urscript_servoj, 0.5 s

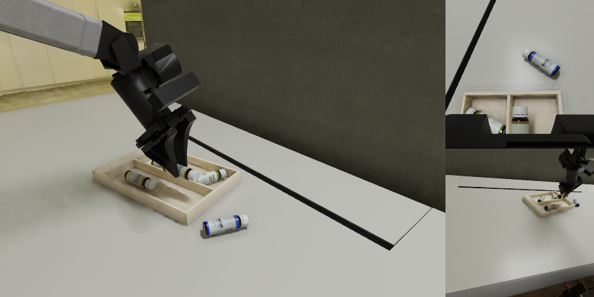R joints 3 150 127 -48 35 74, 565 -37 66, 29 -56 -77, -95 -27 -16, 20. Camera 308 -485 349, 57 70 -43, 77 -64 -1
servoj([0.0466, 2.6157, 2.2187, -0.8435, 0.6144, 1.2920])
rq_move(184)

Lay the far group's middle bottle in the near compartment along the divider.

servoj([0.0470, 2.6059, 2.2066, -0.8440, 0.6156, 1.2934])
rq_move(224)
